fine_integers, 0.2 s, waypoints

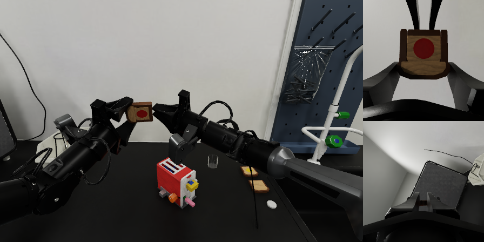R 416 43 382, 40 88 25, 41 8 -91, 14. L 402 115 382, 84 -39 37, 42 6 -90, 67. Camera -1 -16 531, 92 0 -39, 0 -100 0
41577,4313,38202,-13423,550,-6550,1375,40208,11515,38192,-5871,12064,-15288,6718

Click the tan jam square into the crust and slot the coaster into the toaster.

41051,4396,38205,-13453,301,-6474,1232,40092,11327,38132,-5731,12171,-15331,2630
